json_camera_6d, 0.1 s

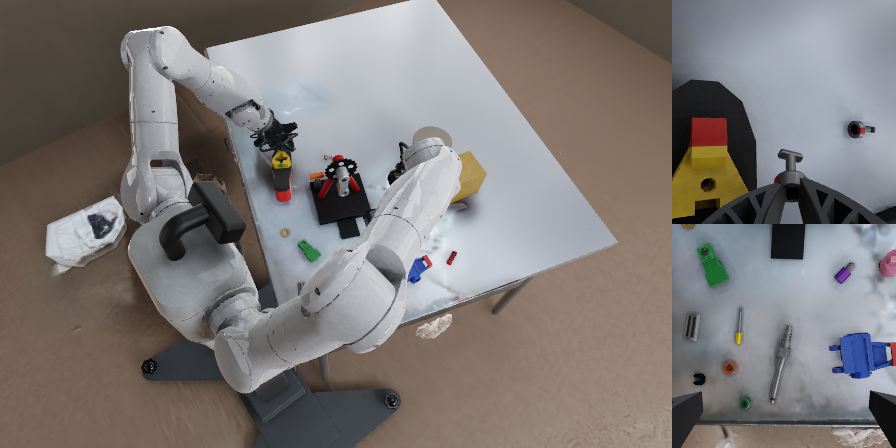R 128 7 998, -17 37 91, 95 -20 25, 89. L -149 -247 1423, 41 30 87, 89 -35 -30, 17. Camera 1199, 0 -51 -86
{"right": {"position": [0.128, 0.007, 0.998], "rotation": [-0.276, -0.906, 0.320, 0.947, -0.199, 0.254], "gripper": 0.089}, "left": {"position": [-0.149, -0.247, 1.423], "rotation": [-0.211, -0.891, 0.403, 0.889, -0.346, -0.299], "gripper": 0.017}}

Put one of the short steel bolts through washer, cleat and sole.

{"right": {"position": [0.128, 0.007, 0.998], "rotation": [-0.276, -0.906, 0.320, 0.947, -0.199, 0.253], "gripper": 0.089}, "left": {"position": [-0.154, -0.247, 1.418], "rotation": [-0.220, -0.877, 0.427, 0.884, -0.365, -0.293], "gripper": 0.000}}
